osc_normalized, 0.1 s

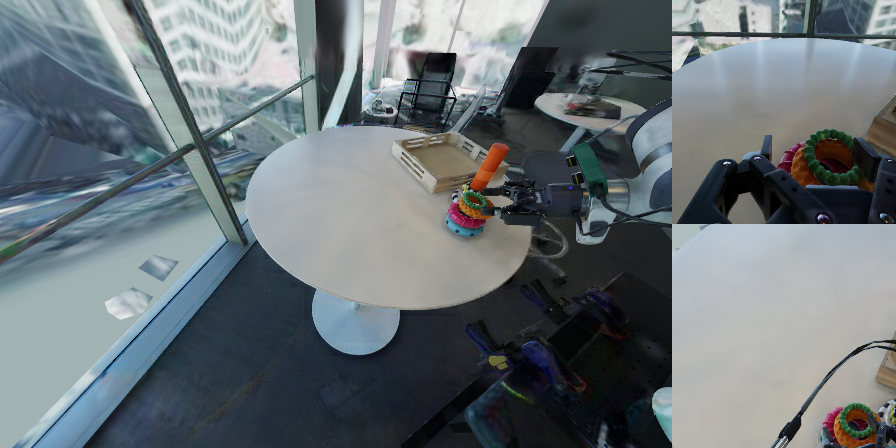R 482 -17 108, 76 54 -36, 58 -81 1, 78. Camera 279 510 466, 60 -34 -72, -47 -88 2

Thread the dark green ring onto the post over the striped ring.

[0.006, -0.003, 0.002, 0.000, 0.000, 0.000, -0.76]
